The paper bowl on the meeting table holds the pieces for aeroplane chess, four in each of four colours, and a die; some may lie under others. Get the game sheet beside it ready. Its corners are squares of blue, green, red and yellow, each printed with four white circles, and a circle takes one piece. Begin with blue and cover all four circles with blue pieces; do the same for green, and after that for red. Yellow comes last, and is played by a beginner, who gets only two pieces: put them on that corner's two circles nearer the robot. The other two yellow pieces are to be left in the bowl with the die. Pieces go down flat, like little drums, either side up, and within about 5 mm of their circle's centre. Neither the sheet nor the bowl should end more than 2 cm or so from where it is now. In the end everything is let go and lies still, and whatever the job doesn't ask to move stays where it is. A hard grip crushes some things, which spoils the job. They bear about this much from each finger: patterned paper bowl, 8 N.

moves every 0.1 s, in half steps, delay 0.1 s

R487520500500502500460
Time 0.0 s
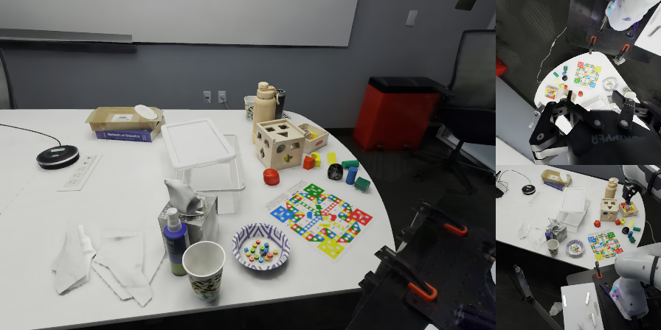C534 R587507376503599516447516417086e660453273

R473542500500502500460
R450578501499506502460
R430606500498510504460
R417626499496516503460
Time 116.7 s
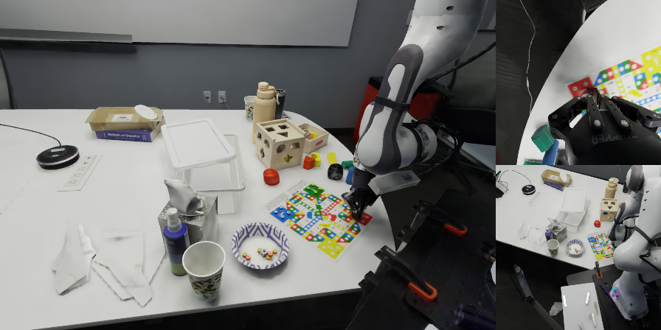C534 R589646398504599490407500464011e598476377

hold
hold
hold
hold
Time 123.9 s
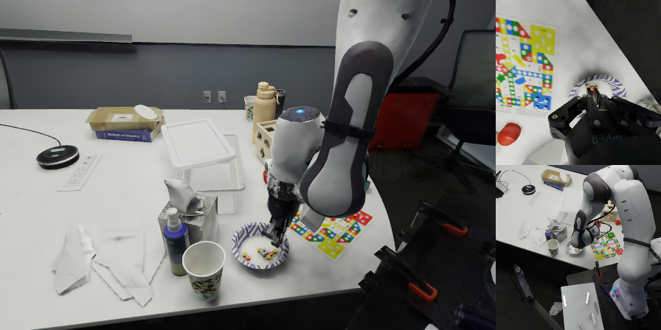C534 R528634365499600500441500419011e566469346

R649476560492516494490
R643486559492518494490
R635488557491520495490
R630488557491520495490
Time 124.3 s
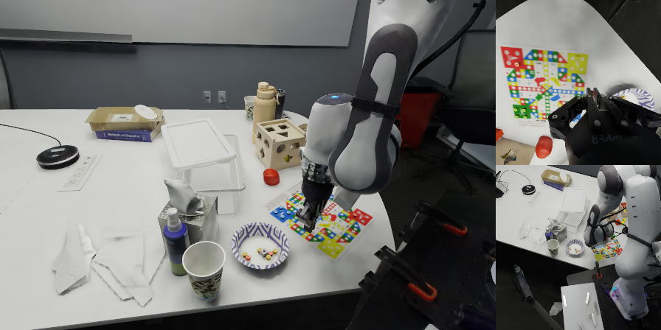C534 R551634376503600496433499426011e577466355

R627486560491520495490
R627486560492518494490
R629486561490518493490
R630488559491518491490
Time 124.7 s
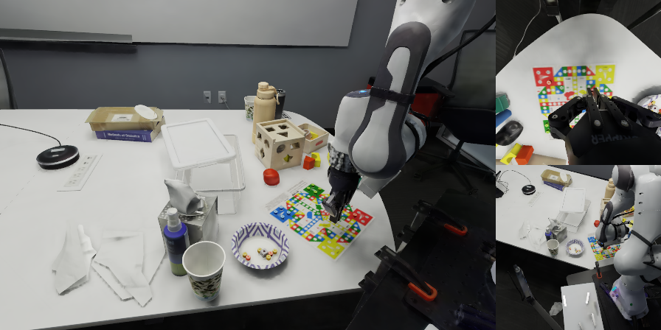C534 R571635386504600492425498434011e588466364

R632488562491518491490
R629500563493516492490
R623512567495514493490
R592536553497510494490
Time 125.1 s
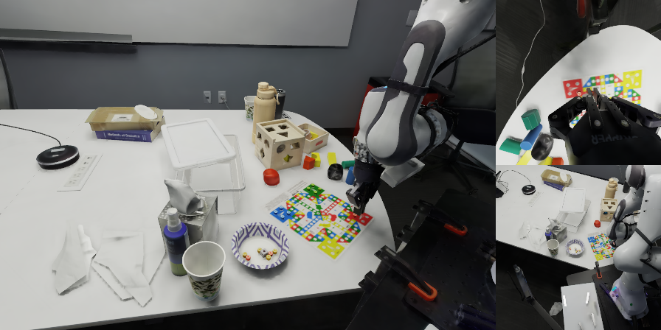C534 R590635395506599489418499443011e599467371

R564560538496506495490
R530568520496502495490
R509566514
R500548513
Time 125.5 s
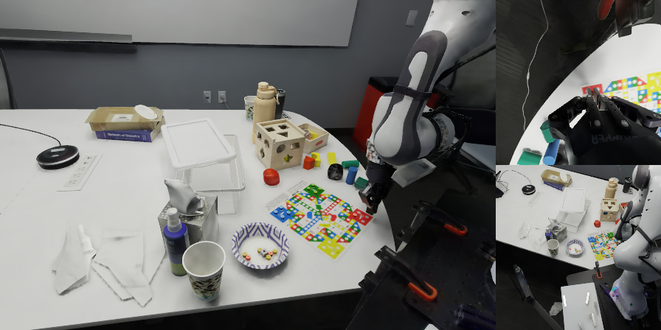C534 R598642398507599487416499446011e603472376

R499528515
R499514515
R499504515
R498502512
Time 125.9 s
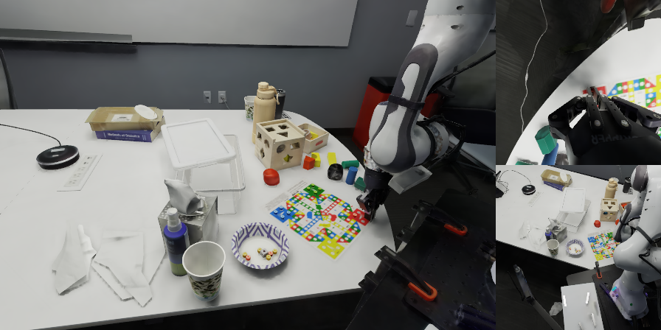C534 R598646398507599487416499446011e602476378

R499500511
R500502509
R502502505
R504502502
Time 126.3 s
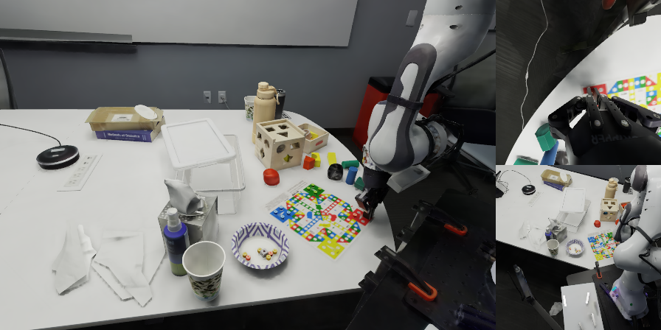C534 R598646399508599488416500445011e602476378

hold
hold
hold
hold
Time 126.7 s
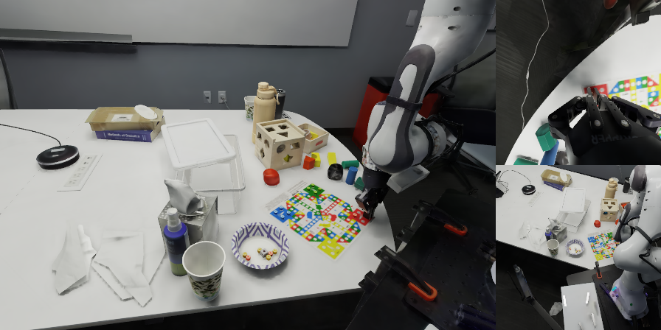C534 R598646399508599488417500445011e601476378

hold
R500498500500500500514
R500498500500500500508
R500476500500500500508
R500452500
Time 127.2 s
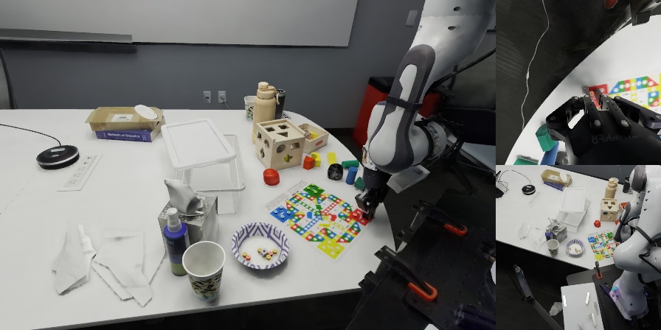C534 R598646400508599488417500445018e601474377

R481418490499496502500
R462388478497494501500
R423394453498482504500
R393412433498472504500
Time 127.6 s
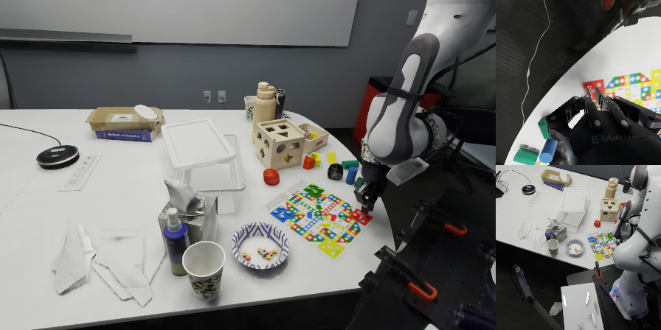C534 R594638401508599488419500442018e600470373

R374442418499462506500
R369466414499456506500
R372482417501452507500
R374488425503450508500
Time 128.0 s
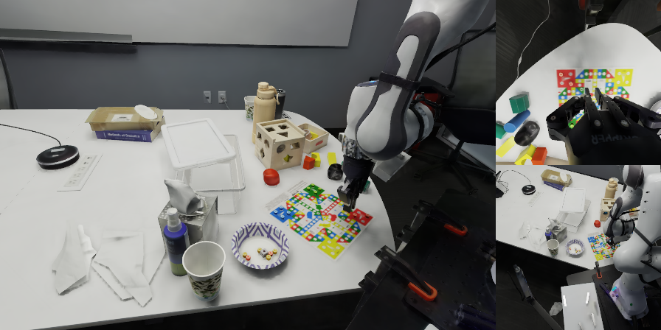C534 R573633390507599489433497426018e592464365

R376490431506448510500
R373492436505448512500
R370496439508446511500
R365500443508446511500
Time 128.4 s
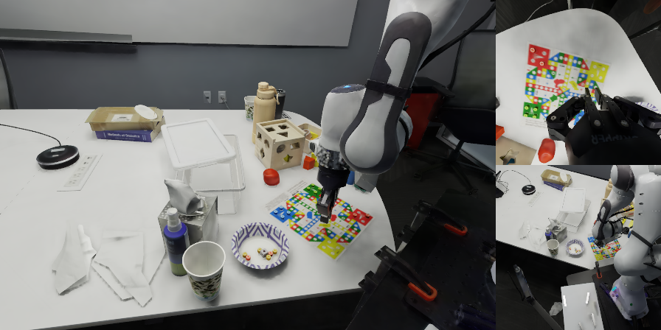C534 R553632379505600493455496411018e582464358

R364504445508446511500
R361508446506446510500
R363510447507446508500
R363512447505448507500
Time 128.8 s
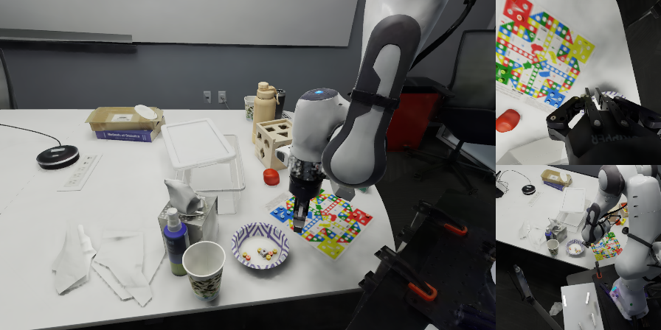C534 R533631369502600497480498402018e572466351

R365518447504456505500
R368522447504462502500
R396544461502474501500
R425566474501484498500
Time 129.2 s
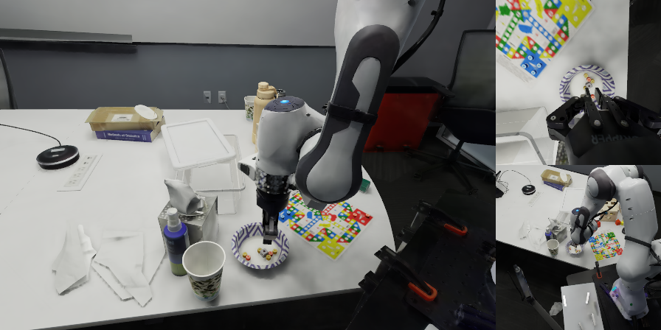C534 R513633360499600500500500400018e564471346

R462572491499492497500
R483572502
R494550508
R495528509
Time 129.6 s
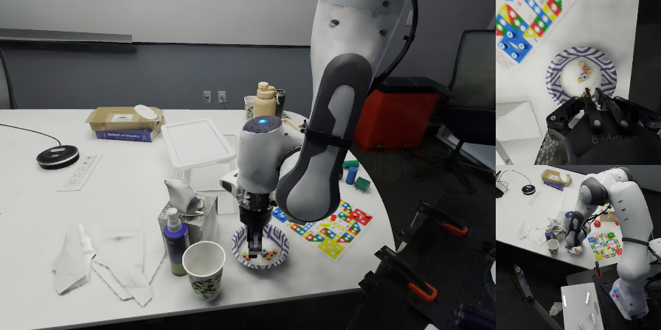C534 R509642358501600499503499400018e559478345

R494510508
R495502506
R495498504
hold
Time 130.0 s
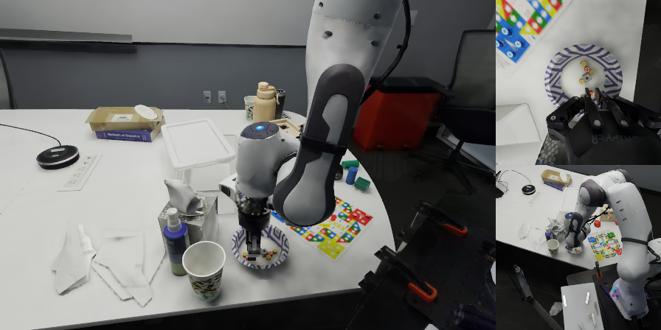C534 R508644359501600499504499400018e558480346

hold
hold
hold
hold
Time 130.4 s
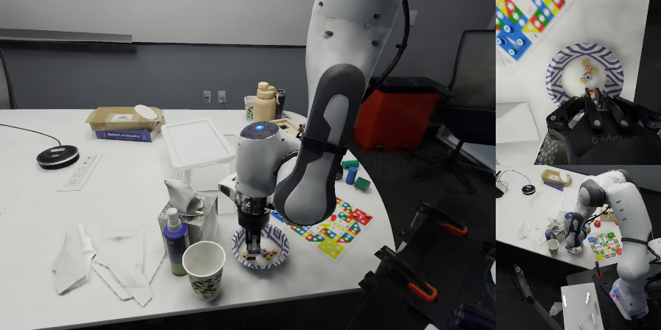C534 R508644359501600500505500400018e558480346

hold
hold
hold
hold
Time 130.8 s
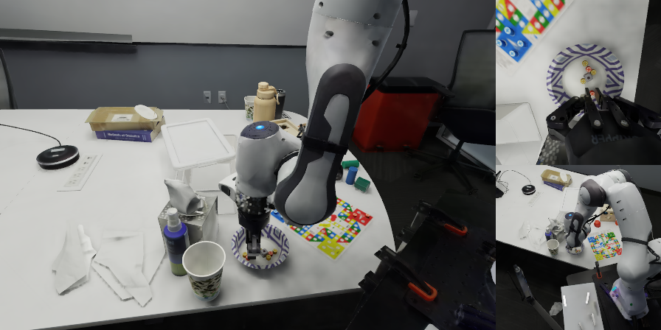C534 R508644360501600500504500400018e558480346

hold
hold
R500502496
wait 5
R497504501
R497508501
R498512499
R500516500
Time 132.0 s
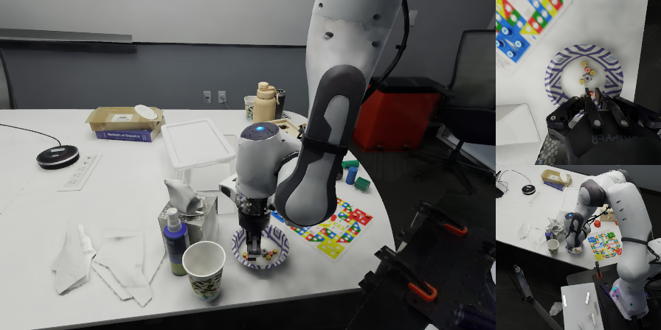C534 R509644359501600499504499400018e558481346

R497512501
R496510503
R495506504
R495502506
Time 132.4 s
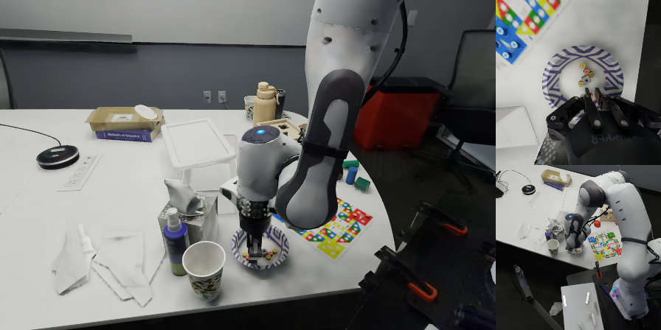C534 R509646358501600499504499400018e558482346

R495502506
R495502506
R495502504
R498502504
hold
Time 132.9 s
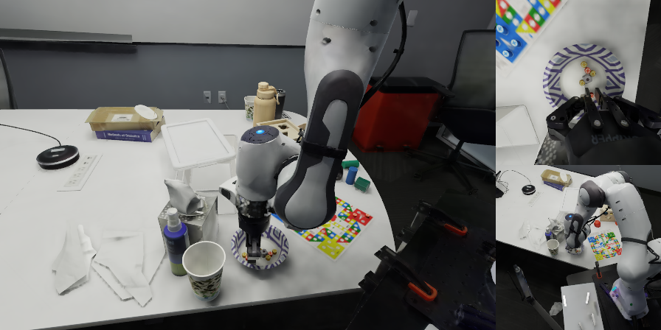C534 R508646359501600499504499400018e557482347

hold
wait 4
R500500500502500501481
R500498500502500501481
R501498498502500501484
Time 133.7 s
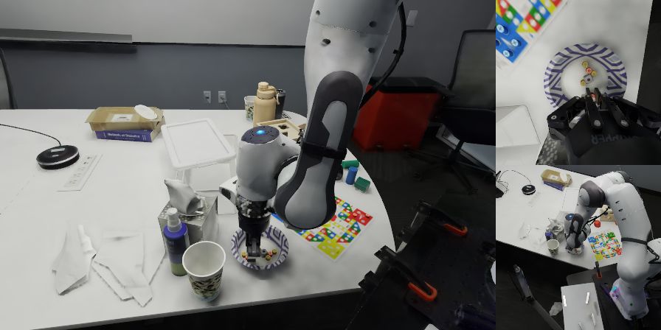C534 R508646359500600499504499400010e557482346

R502498496500500500490
R504474497500500500490
R504448497500500500490
R531420510498506499490
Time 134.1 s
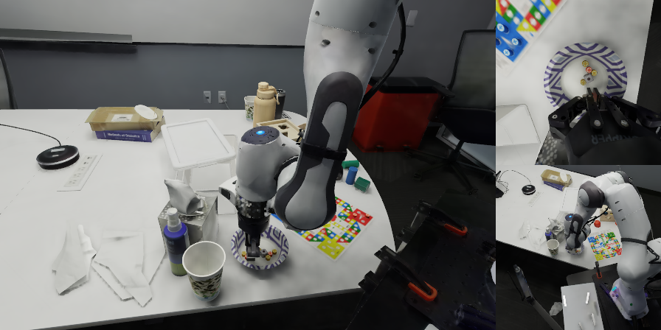C534 R507646359500600500504500400010e558481346

R560396518498512499490
R608410531495530497490
R642432540493546496490
R662458544489562494490
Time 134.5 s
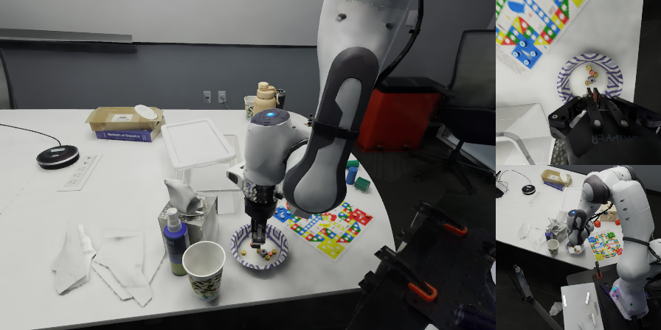C534 R516636365500600500493500400010e564474348

R665476543487572495490
R659484540487578495490
R652484541487580495490
R645484538487580495490
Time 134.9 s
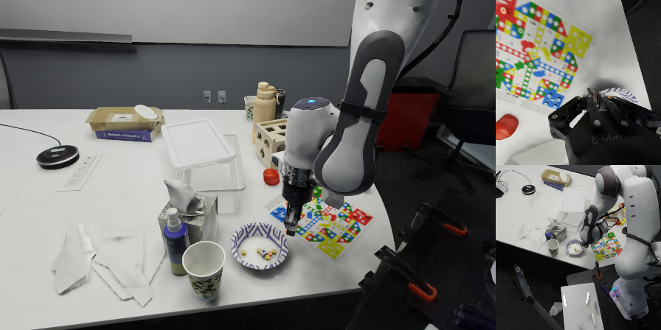C534 R540637374502600495457496410010e574470357

R641482537486580493490
R640482539486580493490
R638482538487580491490
R639482537486580488490
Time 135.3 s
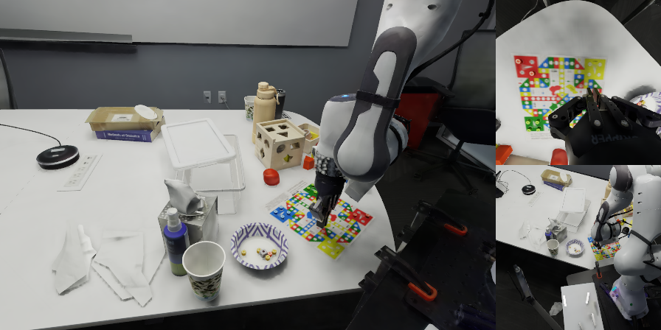C534 R562638383503599489425495435010e586469365

R640482535486580488490
R635486535489574487490
R635490535490566488490
R609508525491548491490
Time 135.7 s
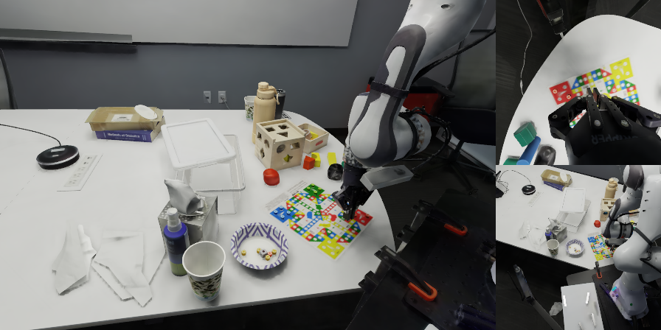C534 R583638391504599484405499467010e596469371

R580526515491534495490
R542538502492520498490
R513546496494512499490
R498538495496506500490
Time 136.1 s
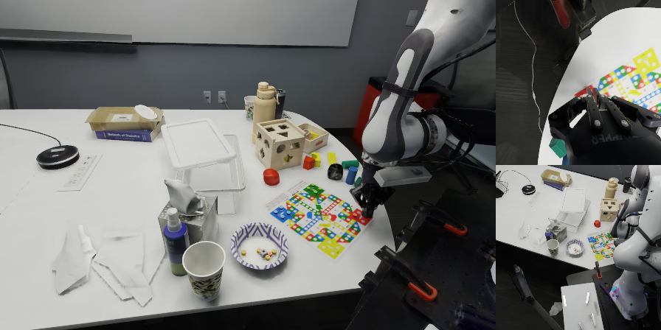C534 R594642393504598482402501480010e602471375

R492524498497504501490
R493512501
R493504501
R493500501
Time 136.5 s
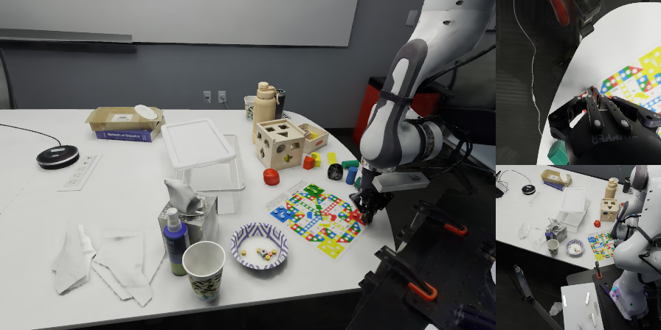C534 R594645393505598481402501480010e601474377

R494500499
R494500499
R495500497
hold
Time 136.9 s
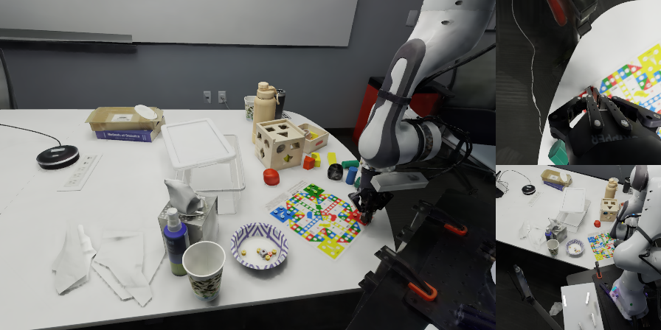C534 R593645393504598481402501482010e601474377

hold
hold
hold
hold
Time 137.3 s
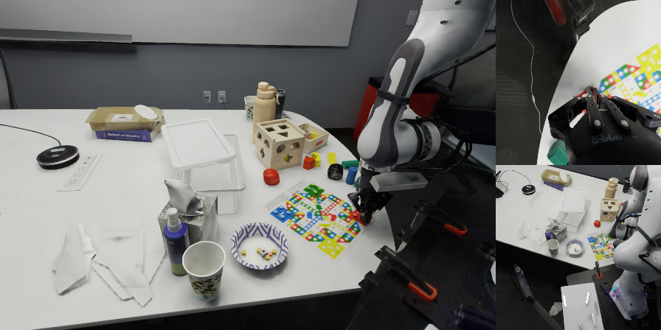C534 R593645393504598481402500482010e601474377

hold
hold
R502500501497500501521
R502500501497500501521
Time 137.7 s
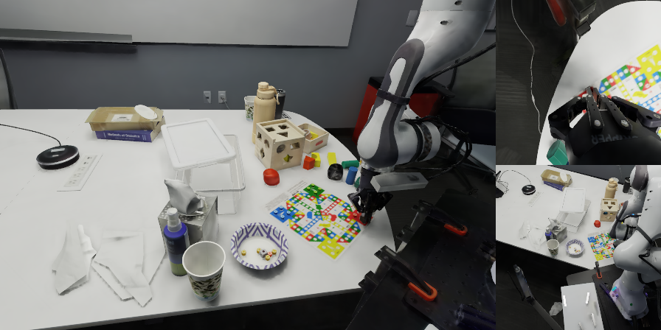C534 R593645393504598481402500481011e601474377

R502478501497502501520
R500456500498502499510
R486418493
R470384484497504501500
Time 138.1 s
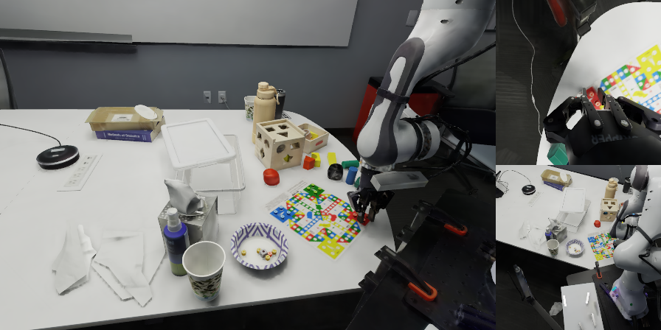C534 R593643394504598480402500481030e602472375

R434384463497508501500
R406398442496512500500
R383432425492518498500
R374460418488522498500
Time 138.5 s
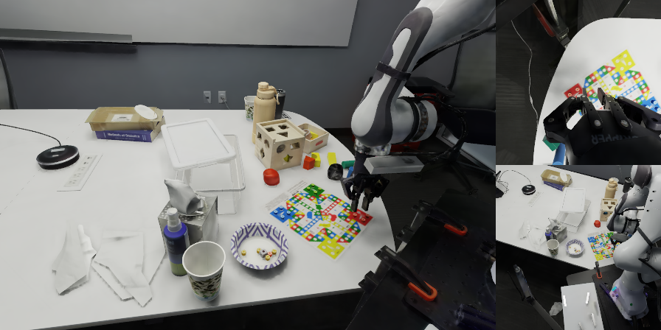C534 R580631390501597477401497485030e600463368

R374480418486524497500
R376492426483524498500
R377496438481526497500
R374502443481526497500
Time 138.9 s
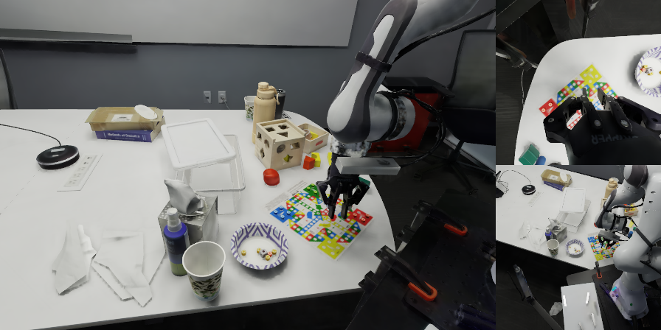C534 R560628377498595469400496494030e594462364

R371508444481526497500
R368512442479526496500
R366516441482524495500
R366516441483524493500
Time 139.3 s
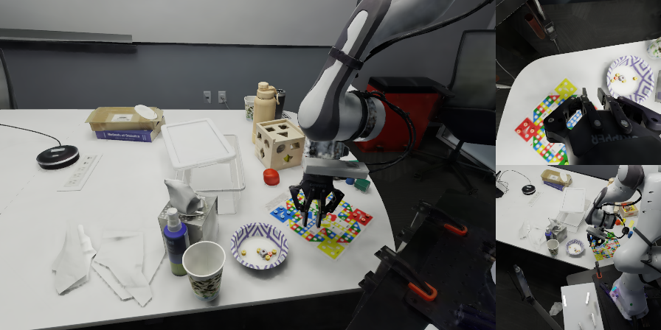C534 R540628368494591460400495505030e588466364

R368522442486522493500
R370528443489520492500
R399548456493516492500
R428568469495512493500
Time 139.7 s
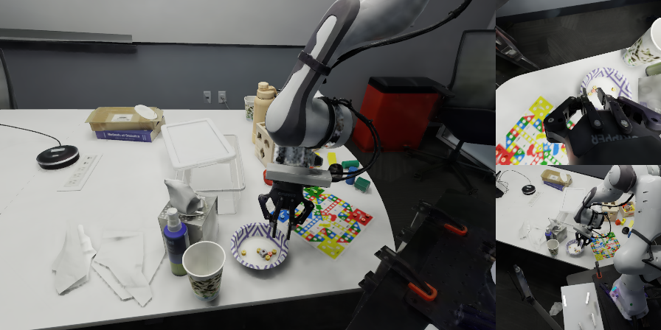C534 R521630360491589455401497513030e580472364

R463572485497510494500
R487572500499508493500
R497552510501508494500
R500534513505506496500
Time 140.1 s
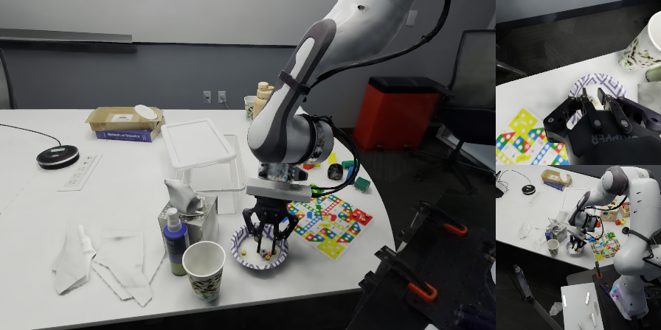C534 R516639356492587452401499515030e575479365

R499518511505504496500
R500510509506504497500
R503508508506504497500
R503508506505504496500
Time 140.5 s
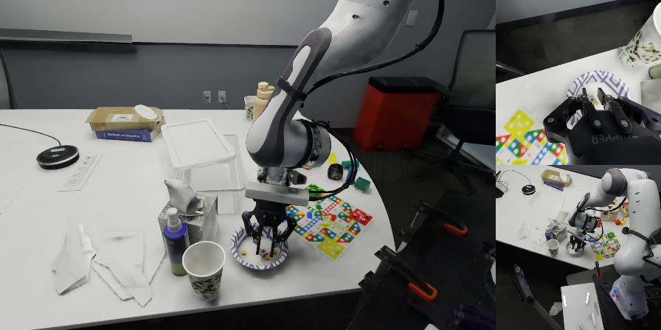C534 R516640357491587452401498516030e574482366

R504508505505504496500
R505506503505502496500
R504504502
hold
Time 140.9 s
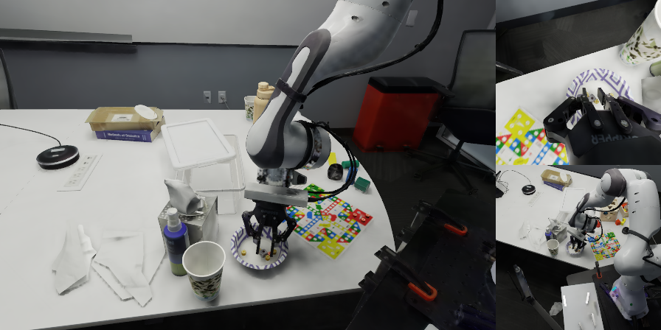C534 R516641358492588454401500517030e573482366

hold
hold
R504500502
hold
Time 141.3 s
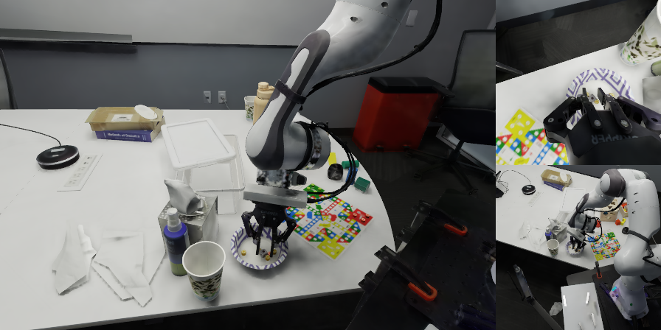C534 R516641358492589454401500517030e573482365

hold
hold
hold
R501504498
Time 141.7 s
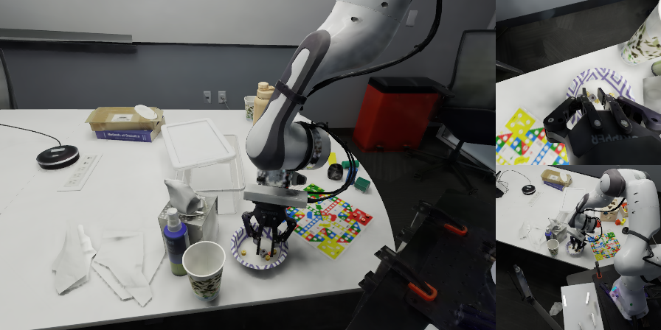C534 R516641358493589455401500517030e573482365

R501510498
R501516498
R500520500
R500522500
R500522500
R499518502
